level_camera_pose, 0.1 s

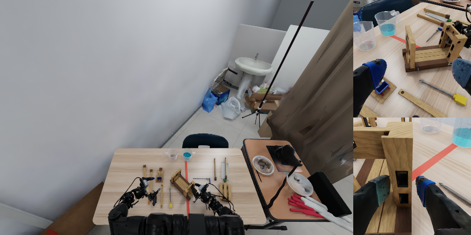R 128 1159 426, -69 19 70, 71 0 70, 30. L -130 1036 393, 82 20 53, 55 -1 -84, 79. Camera 1221, 0 71 71, 100 -1 0
R532790356431519570571500570030 L467759348582520553555499416079

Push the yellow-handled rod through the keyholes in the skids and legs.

R532789357431518570571500570031 L467759348582520553555499416080
